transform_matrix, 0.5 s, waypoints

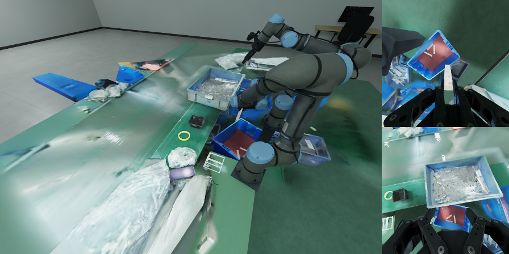R 373 -337 403, 44 1 -90, 0 -100 -1, 87. L 257 -189 81, 20 -25 -95, 81 58 2, 24. Camera 28 829 803, 43 -58 -70, -80 -60 0
right matrix: 0.897 0.003 0.441 0.373 -0.002 -1.000 0.011 -0.337 0.441 -0.011 -0.897 0.403; gripper: 0.087
left matrix: -0.548 0.811 0.205 0.257 0.772 0.585 -0.249 -0.189 -0.321 0.021 -0.947 0.081; gripper: 0.024

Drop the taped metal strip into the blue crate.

right matrix: 0.898 0.003 0.440 0.373 -0.002 -1.000 0.010 -0.337 0.440 -0.010 -0.898 0.403
left matrix: -0.384 0.915 0.122 0.241 0.874 0.403 -0.273 -0.289 -0.299 0.002 -0.954 -0.019; gripper: 0.000
